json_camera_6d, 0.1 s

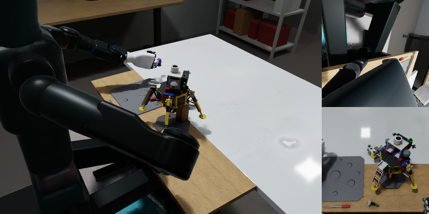R -108 126 965, -43 26 87, -49 -87 2, 29, tips -29 57 214, -22 101 208, -28 67 143, -46 80 131, -69 90 130. L -33 -238 1443, 55 -1 83, 79 33 -52, 11, tips 9 78 217, 3 111 213, 16 74 153, 34 84 140, 58 94 142. Camera 747, -1 -81 -58
{"right": {"position": [-0.108, 0.126, 0.965], "rotation": [-0.763, 0.410, -0.500, -0.486, -0.874, 0.024], "gripper": 0.029, "thumb": [-0.029, 0.057, 0.214], "index": [-0.022, 0.101, 0.208], "middle": [-0.028, 0.067, 0.143], "ring": [-0.046, 0.080, 0.131], "little": [-0.069, 0.090, 0.130]}, "left": {"position": [-0.033, -0.238, 1.443], "rotation": [0.273, -0.942, -0.195, 0.788, 0.335, -0.517], "gripper": 0.011, "thumb": [0.009, 0.078, 0.217], "index": [0.003, 0.111, 0.213], "middle": [0.016, 0.074, 0.153], "ring": [0.034, 0.084, 0.140], "little": [0.058, 0.094, 0.142]}}

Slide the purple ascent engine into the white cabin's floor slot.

{"right": {"position": [-0.108, 0.126, 0.965], "rotation": [-0.763, 0.409, -0.500, -0.486, -0.874, 0.025], "gripper": 0.034, "thumb": [-0.029, 0.057, 0.214], "index": [-0.022, 0.101, 0.208], "middle": [-0.028, 0.067, 0.143], "ring": [-0.046, 0.080, 0.131], "little": [-0.069, 0.090, 0.130]}, "left": {"position": [-0.028, -0.266, 1.388], "rotation": [0.282, -0.933, -0.222, 0.712, 0.359, -0.603], "gripper": 0.000, "thumb": [0.009, 0.078, 0.217], "index": [0.003, 0.111, 0.213], "middle": [0.016, 0.074, 0.153], "ring": [0.034, 0.084, 0.140], "little": [0.058, 0.094, 0.142]}}
